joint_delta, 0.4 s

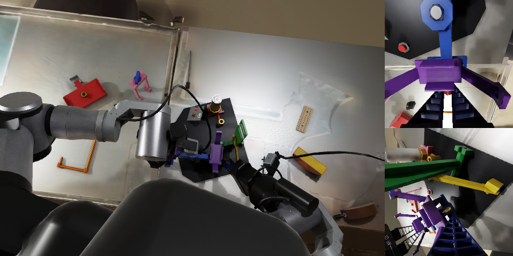R joints -7 -47 41 -111 -53 34 -27, 275 -60 91, 36 61 -71, -37 -61 -71, 0. L joints -41 45 -62 -115 46 90 93, 244 145 92, -1 1 -100, -97 -23 0, 14. Camera 140 -1 973, 23 9 -97, 35 -94 0

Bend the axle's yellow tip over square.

R488500503515484495489500 L500500502499500497501486
